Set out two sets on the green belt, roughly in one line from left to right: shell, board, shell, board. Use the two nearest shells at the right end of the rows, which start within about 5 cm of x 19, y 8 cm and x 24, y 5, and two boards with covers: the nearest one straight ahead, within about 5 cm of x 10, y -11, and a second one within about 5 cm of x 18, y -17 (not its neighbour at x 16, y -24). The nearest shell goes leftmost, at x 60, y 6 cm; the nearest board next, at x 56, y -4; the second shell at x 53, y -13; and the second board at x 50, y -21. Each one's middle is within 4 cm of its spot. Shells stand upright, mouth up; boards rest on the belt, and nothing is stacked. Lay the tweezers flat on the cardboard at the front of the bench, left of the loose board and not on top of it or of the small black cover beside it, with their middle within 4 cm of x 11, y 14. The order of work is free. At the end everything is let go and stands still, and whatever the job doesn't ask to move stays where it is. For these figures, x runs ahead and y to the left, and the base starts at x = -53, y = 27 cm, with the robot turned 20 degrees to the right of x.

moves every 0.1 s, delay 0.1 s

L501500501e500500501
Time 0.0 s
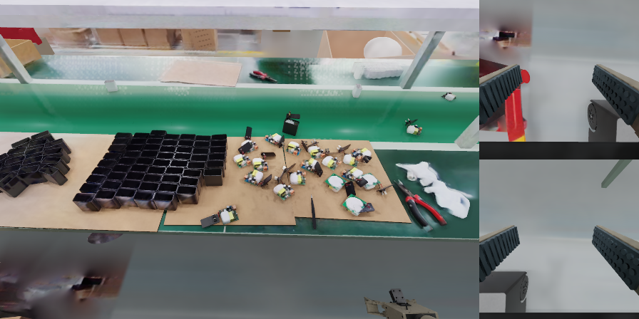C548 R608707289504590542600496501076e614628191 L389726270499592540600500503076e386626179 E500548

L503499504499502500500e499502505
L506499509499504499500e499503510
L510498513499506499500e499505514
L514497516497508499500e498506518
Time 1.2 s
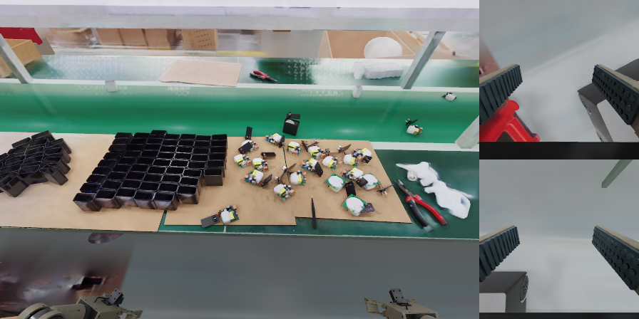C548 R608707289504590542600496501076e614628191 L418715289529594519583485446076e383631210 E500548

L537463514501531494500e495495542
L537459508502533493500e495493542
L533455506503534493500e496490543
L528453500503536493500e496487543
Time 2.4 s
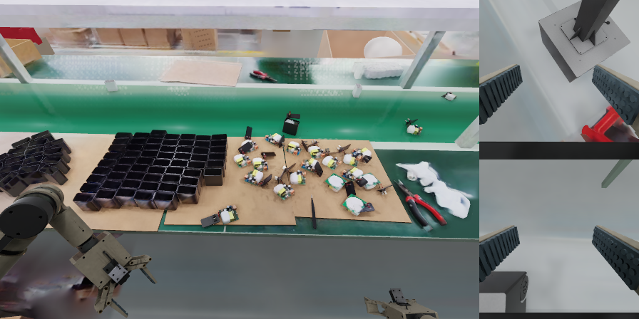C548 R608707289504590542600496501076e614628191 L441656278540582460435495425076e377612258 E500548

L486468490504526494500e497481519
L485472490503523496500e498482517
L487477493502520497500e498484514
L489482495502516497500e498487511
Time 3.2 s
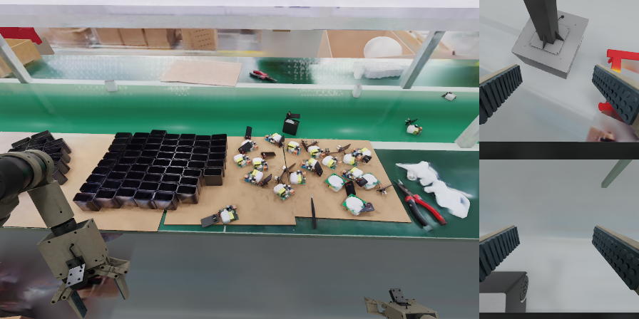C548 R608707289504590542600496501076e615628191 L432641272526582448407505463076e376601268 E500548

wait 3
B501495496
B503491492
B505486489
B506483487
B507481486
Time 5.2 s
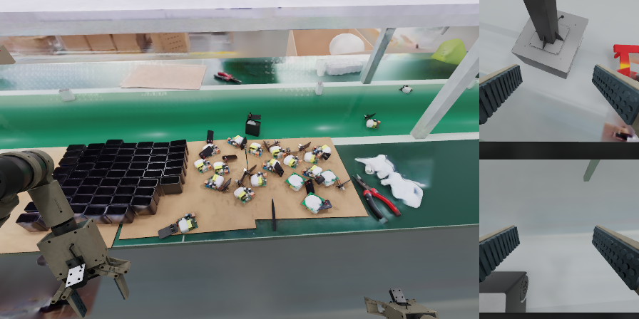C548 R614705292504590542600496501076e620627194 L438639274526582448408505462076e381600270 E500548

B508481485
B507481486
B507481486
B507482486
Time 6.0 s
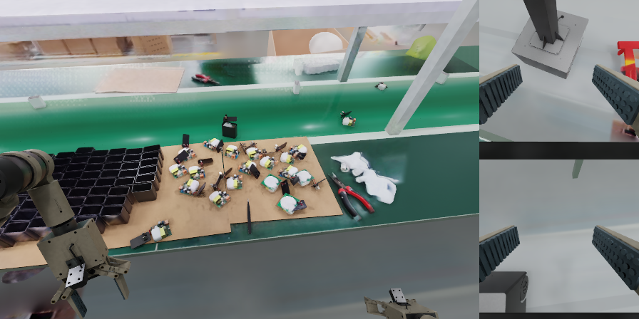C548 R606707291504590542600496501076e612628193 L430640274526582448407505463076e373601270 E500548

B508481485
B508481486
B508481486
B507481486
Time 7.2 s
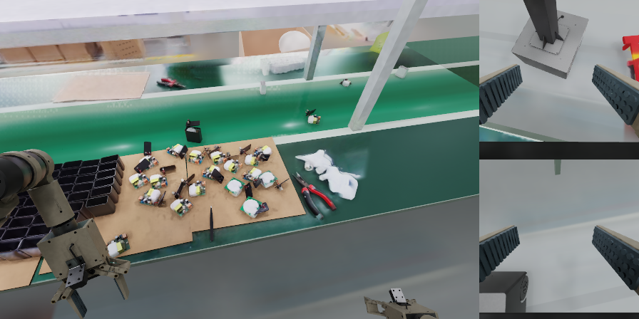C547 R613707294503590542600496502076e620629197 L437641276526582448408505462076e381602271 E500548

B507481485
B507482485
B507482485
B507482485
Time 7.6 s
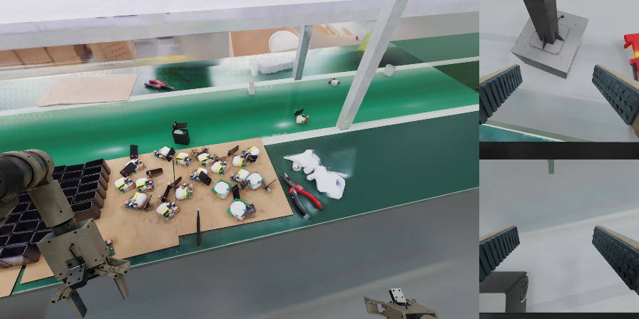C547 R611711294504590542600496501076e618633196 L435645276526582448408505462076e379606272 E500548

B508482486
B508481486
B508481486
B507481486
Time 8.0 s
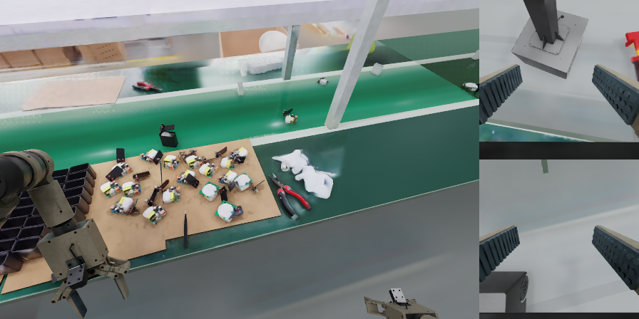C548 R613708289504590542600496500076e619629191 L437641273525582448407505464076e381602270 E500548

B507482485
B507482485
B507482485
B507482485
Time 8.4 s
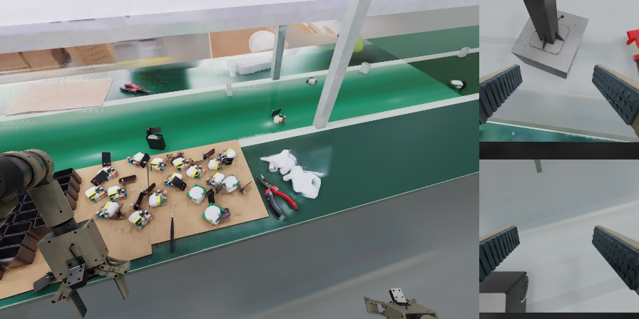C547 R612705289503590542600496501076e619627192 L437639271526582448408505462076e380600267 E500548

B508482486
B508482486
B508482486
B507482485
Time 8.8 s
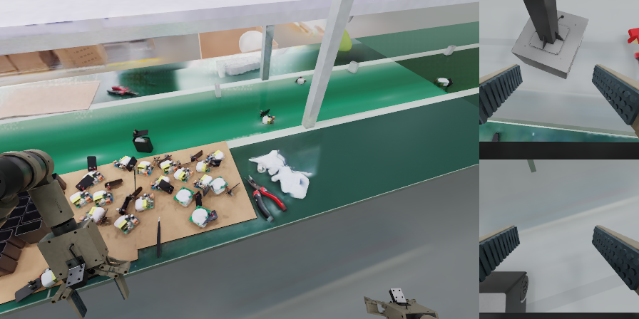C547 R609706292504590542600496500076e615627195 L434639276525582448407505463076e377600273 E500548

B507481485
B507481485
B507481485
B507481486
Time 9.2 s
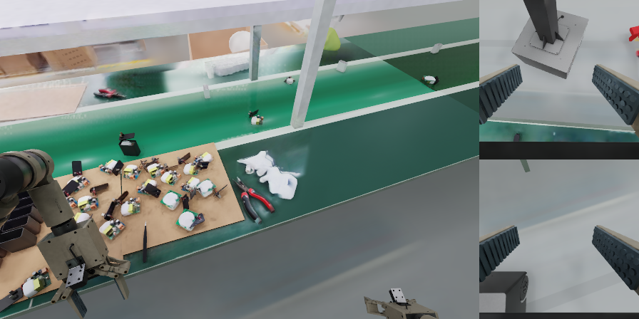C548 R611711287504590542600496500076e617632189 L435645270525582448407505463076e378605266 E500548

B507481485
B506482485
B506482485
B506481485
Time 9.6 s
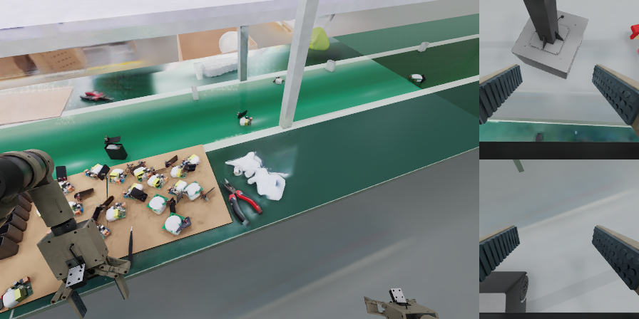C548 R611707290503590542600496501076e617629192 L435641272526582448408505462076e378602267 E500548

B506481486
B506481486
B505481486
B505481485
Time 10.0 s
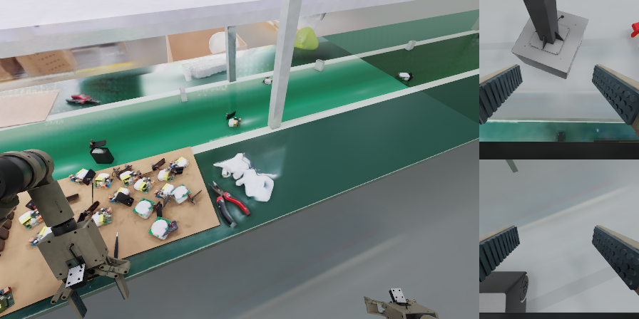C547 R611706291504590542600496500076e617627194 L435640275525582448407505463076e379600272 E500548

B505481485
B505481485
B505481485
B505481485
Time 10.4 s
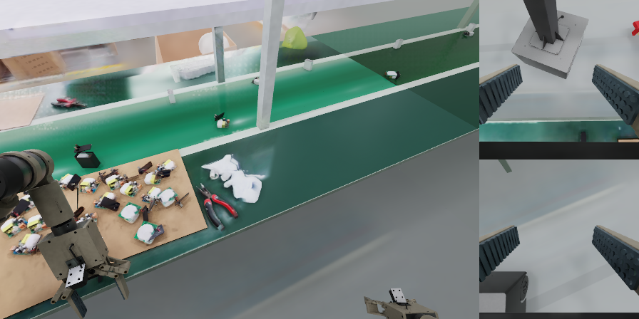C548 R607708289504590542600496500076e613629191 L431642272525582448407505463076e374602269 E500548

B505480486
B504485490
B502490494
B501495496
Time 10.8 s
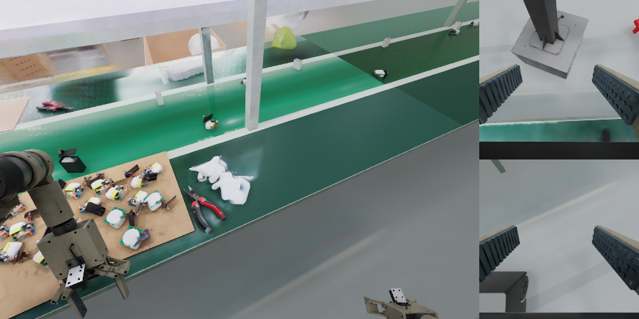C548 R609707291504590542600496500076e614628194 L433640275525582448407505463076e375601271 E500548

hold
hold
hold
hold
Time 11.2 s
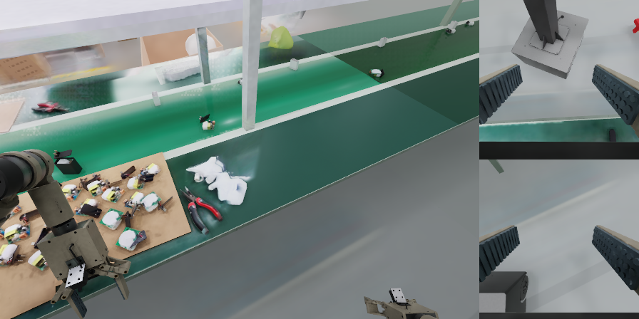C548 R610708286503590542600496502076e617629188 L434642267526582448408505462076e378602263 E509548

E775512
E775512
E730505
E661501
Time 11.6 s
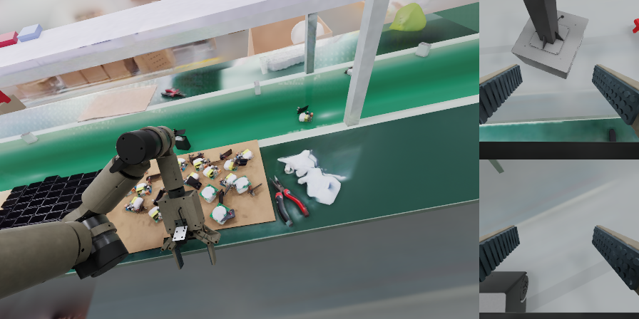C547 R619706250518590539594496466076e591628157 L448640295506582443400505497076e394601311 E531550

E588500
E524500
hold
hold
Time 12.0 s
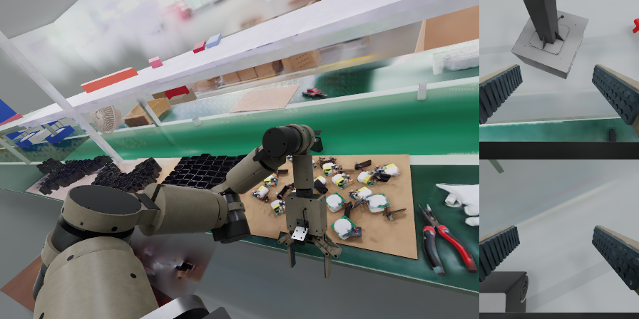C534 R607707186535590524563496423076e535628120 L483641312476582448413505549076e444600355 E555550

L497502518503501499500e495494508
L489507558510502497500e482482526
L481506585516502497500e471472536
L483500568513502498500e477476527
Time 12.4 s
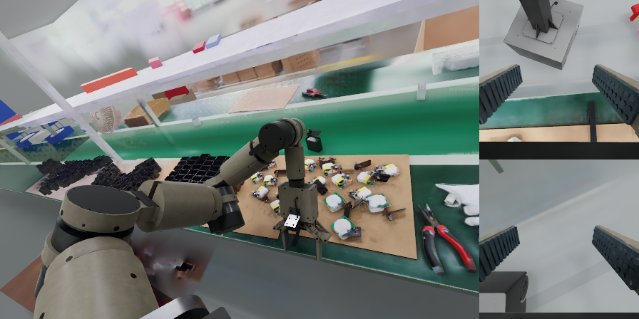C534 R607707186535590524563496423076e535628120 L479643334477589460414502552076e440596361 E555550

L492499527505501499500e490490510
L498500505
hold
hold
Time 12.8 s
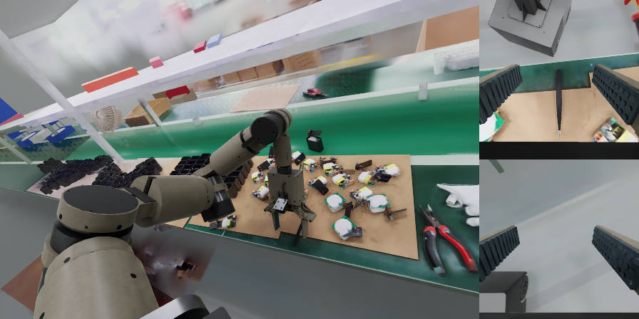C534 R607707186535590524563496423076e535628120 L477642341478591464415500552076e435592366 E555550

hold
L499506500500500500460
L499512500500500500460
L498513499500499500460
L498513499500499500473
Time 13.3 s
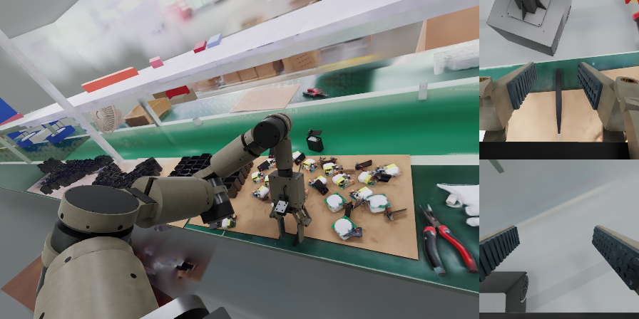C534 R607707186535590524563496423076e535628120 L477646341478591464415500552033e434593365 E555550

L498511499500500501488
L499509500e501509494
L500507500e500509493
L500505499
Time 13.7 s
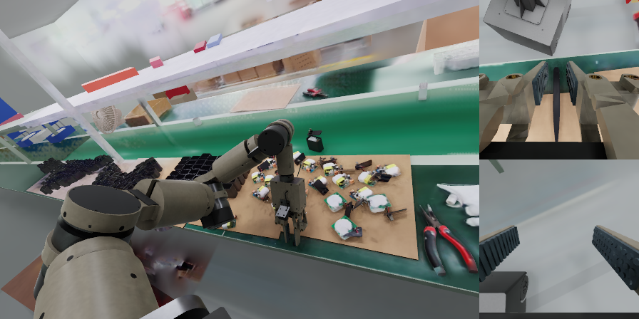C534 R607707186535590524563496423076e535628120 L476650341478591464414499552022e434596364 E555550

L500505500
L500504500
L499502499
L500502499
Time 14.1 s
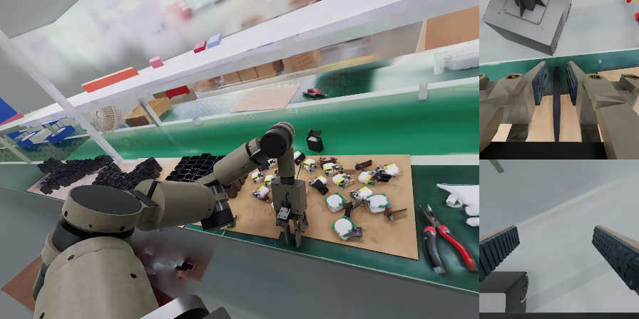C534 R607707186535590524563496423076e535628120 L476652341478591464414499552022e434597363 E555550

L500503500
L500502500500500500478
L500500500500500500478
L500500500500500500489
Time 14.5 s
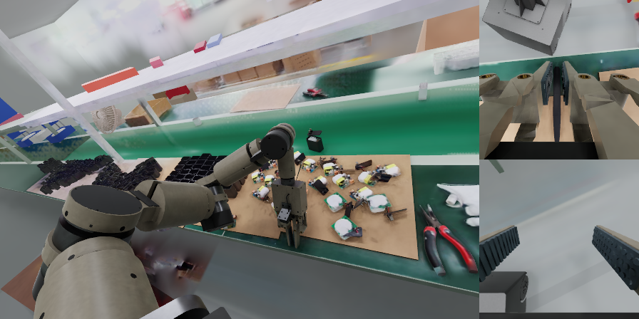C534 R607707186535590524563496423076e535628120 L476653341478591464414499552007e434597363 E555550

L500500500500500500494
L500500500500500500494
L500500500500500500494
L500496500
L500492500
L497475502e502494503
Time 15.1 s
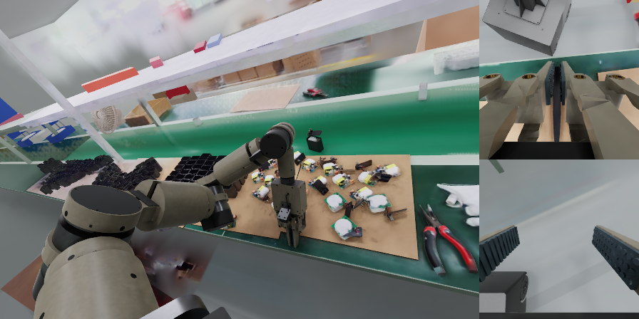C534 R607707186535590524563496423076e535628120 L476649341477591464415499552007e433595365 E555550

L493459504e502485509
L483458511
L473461519
L467465522
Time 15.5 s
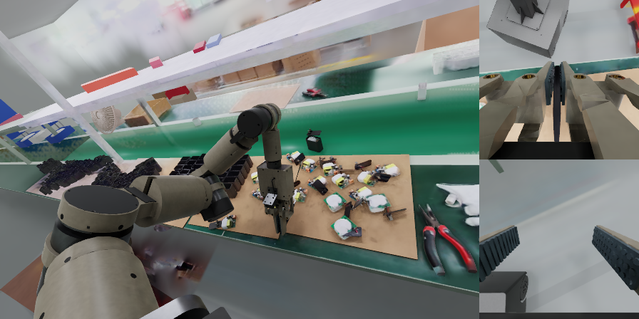C534 R607707186535591524563496423076e535628120 L468633346477591464415499552007e430589369 E555550

L465468523e463469523
L480483514e475476516
L495497504
hold
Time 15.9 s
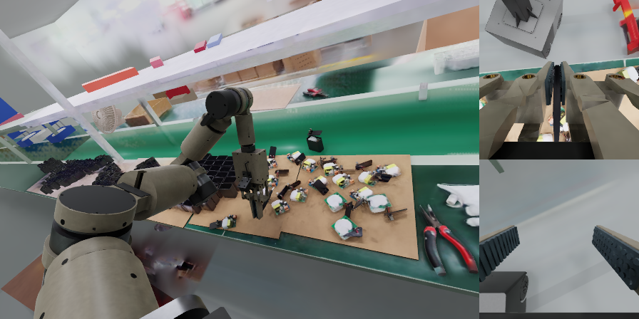C534 R607707186535590524563496423076e535628120 L459625351478591464414499552007e421582375 E555550

hold
hold
L501500500500499499494e499501500
L503502501500496499494e497504499
L505504502500491498494e495508497
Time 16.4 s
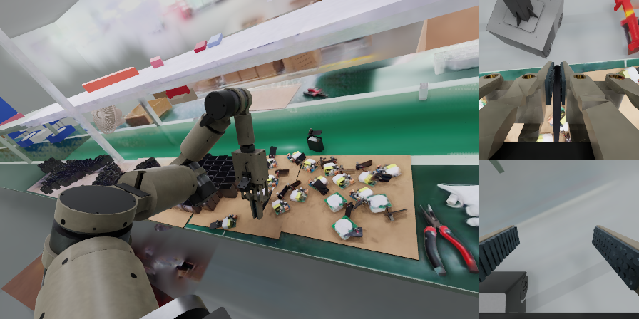C534 R607707186535590524563496423076e535628120 L460626352481591463412500548007e420583374 E555550

L507505502499487497494e492513495
L508507504499484497494e491515493
L509508507499480496494e488518492
L508509509498476496494e486521489
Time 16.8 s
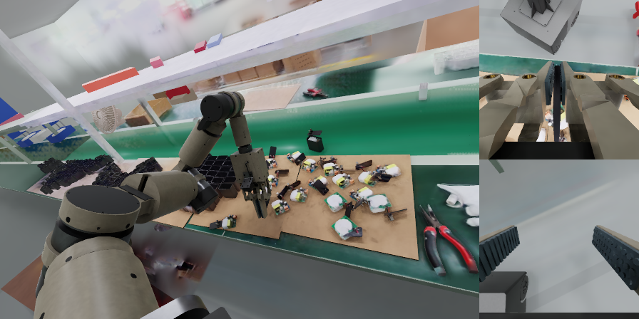C534 R607707186535590524563496423076e535628120 L464628354494591459404505526007e417589371 E555550

L506511512498473497494e484522487
L502512515497471498494e482522486
L498512519497469498494e481523483
L494513523497466499494e479523481
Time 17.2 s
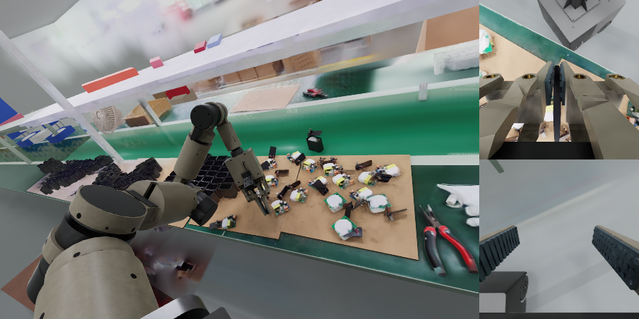C534 R607707186535590524563496423076e535628120 L465634362519589459404509474007e408599364 E555550

L488514524497466500494e478521480
L481515526497465501494e477521478
L475515527497465501494e477519477
L469515527497465502494e477517477
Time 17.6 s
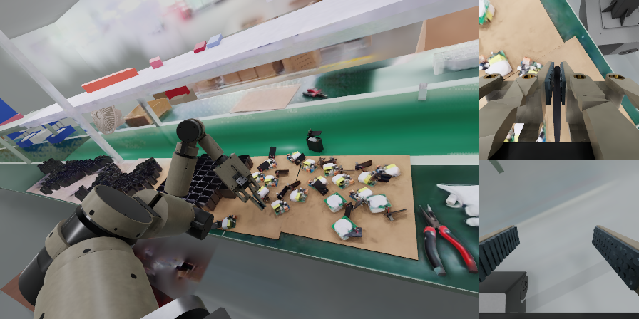C534 R607707186535590524563496423076e535628120 L458639373536588469426506433007e400607356 E555550

L463514526497465503494e477515476
L460513524498467503494e478512477
L458511522499469503494e480510477
L458509518499472503494e482508479
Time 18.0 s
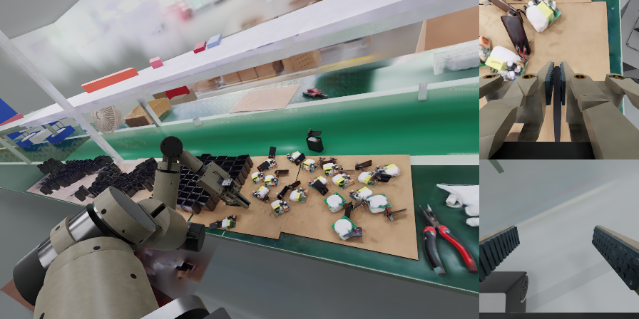C534 R607707186535590524563496423076e535628120 L438645385544589488474500403007e390613346 E555550

L460507515499475503494e484506481
L463505511500479502494e487505484
L469503508501483502494e489504486
L478501506500487502494e492502491
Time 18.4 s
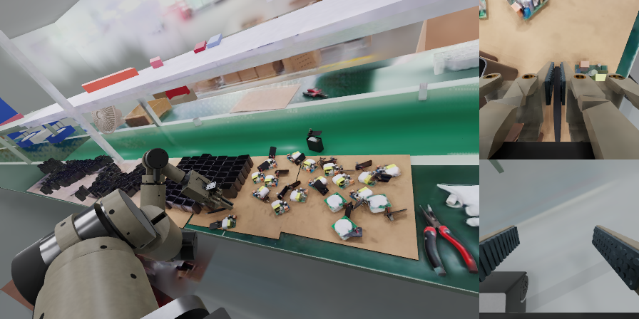C534 R607707186535590524563496423076e535628120 L424648390542591501504500400007e385615340 E555550

L487500503500493501494e496501496
L495500501e498500498
hold
hold
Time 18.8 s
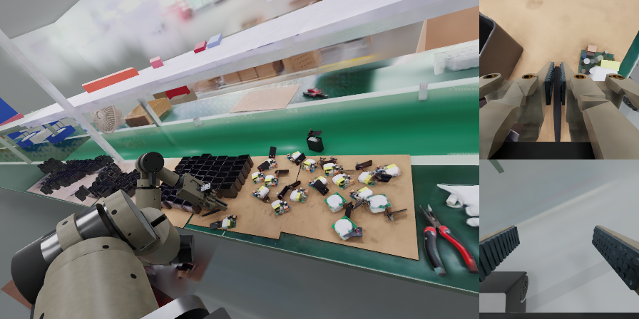C534 R607707186535590524563496423076e535628120 L422648390542591503508500400007e384615338 E555550

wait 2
L500503500
L500506500
L500507500
L500508500
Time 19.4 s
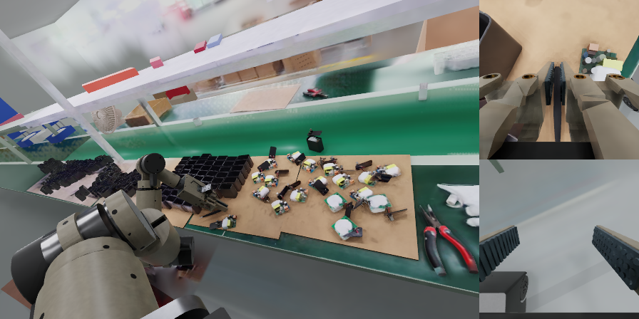C534 R607707186535590524563496423076e535628120 L422650390542591503508500400007e383616337 E555550

L500505499500500500514
L499501499500500500510
L499500500500500500507
hold
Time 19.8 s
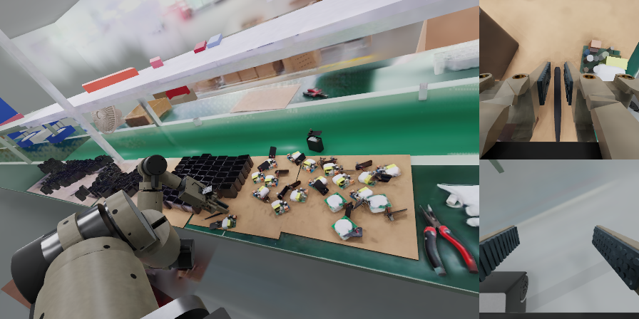C534 R607707186535590524563496423076e535628120 L422651390542591503508500400016e383616336 E555550

hold
hold
L500495501
L500490501
L501471500500500500540
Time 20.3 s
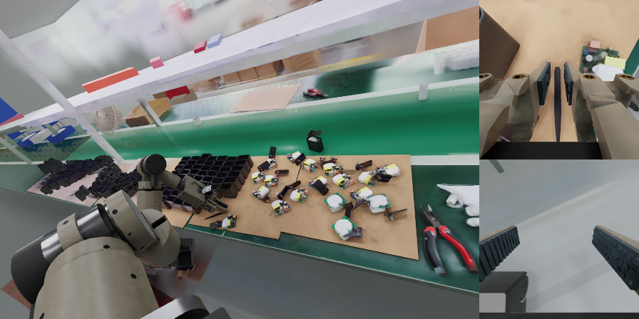C534 R607707186535590524563496423076e535628120 L421649390542591503508500400016e383614340 E555550

L501453500500500500540
L501451509501507499532
L502455516501514499514e482459536
L501475509501508500500e484474519
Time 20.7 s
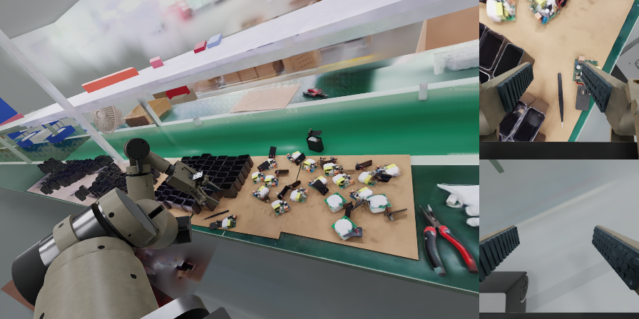C534 R607707186535590524563496422076e535628120 L423628393543590498496500400059e382606350 E555550

L498495502
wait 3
B501504501
B502508503
B503513504
B504517503
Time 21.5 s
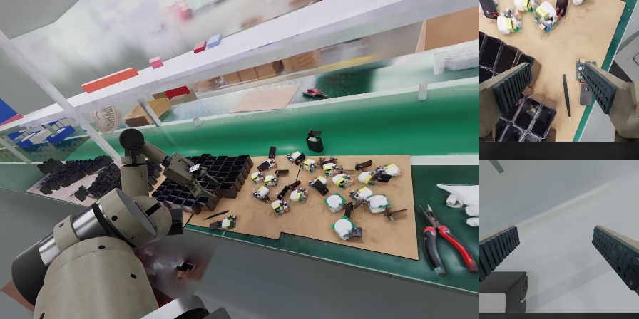C534 R606707188535590524563496423076e534628122 L421627394542591498496500400059e378602354 E555550

B505519504
B505520505
B506520505
B506520505
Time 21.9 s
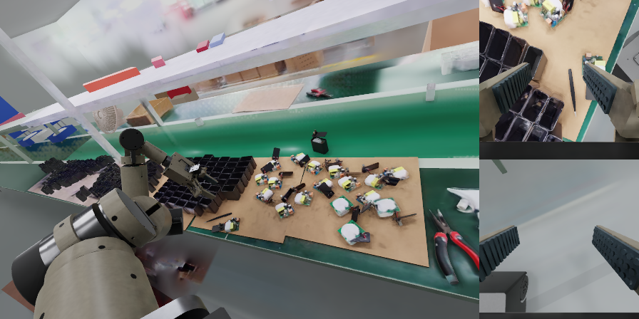C535 R608706186535590524564496423076e536628119 L422627391542591498496500400059e380601351 E555550

B505520505
B505520505
B505519505
B505519505
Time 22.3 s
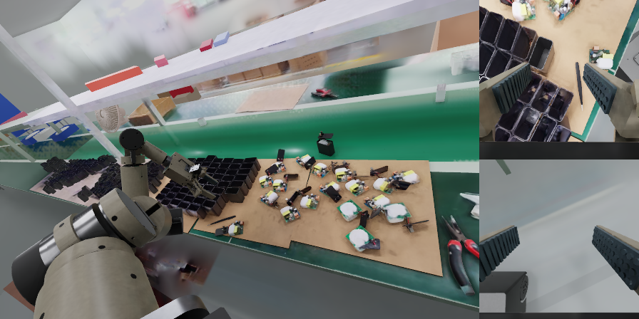C535 R607704186535590524563496423076e535625120 L422625393542591498496500400059e380599352 E555550

B506519505
B506520504
B506520504
B505520505
